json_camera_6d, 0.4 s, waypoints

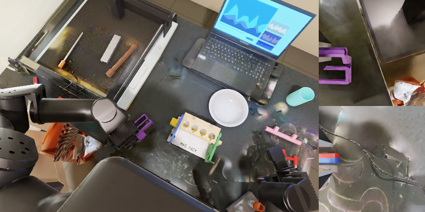R 433 306 804, 1 28 96, 97 -23 6, 37. L -122 144 843, 0 27 96, -66 -72 20, 15. Camera 899, 0 -28 -96
{"right": {"position": [0.433, 0.306, 0.804], "rotation": [-0.237, -0.931, 0.276, 0.971, -0.229, 0.062], "gripper": 0.037}, "left": {"position": [-0.122, 0.144, 0.843], "rotation": [-0.748, 0.638, -0.184, -0.664, -0.720, 0.201], "gripper": 0.015}}

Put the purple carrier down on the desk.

{"right": {"position": [0.432, 0.305, 0.805], "rotation": [-0.238, -0.935, 0.263, 0.971, -0.228, 0.067], "gripper": 0.037}, "left": {"position": [-0.122, 0.147, 0.846], "rotation": [-0.748, 0.637, -0.187, -0.664, -0.720, 0.202], "gripper": 0.000}}
